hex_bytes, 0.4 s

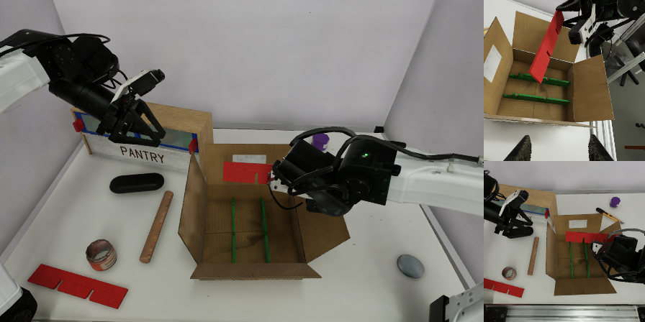R 176 442 438, 18 59 79, -3 81 -59, 43. L -156 351 455, 83 53 -15, 4 -33 -94, 49. Camera 678, 1 67 74, 100 -2 0

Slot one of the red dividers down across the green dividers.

7448936E988575D664A80952808A9C70A6F57C3789
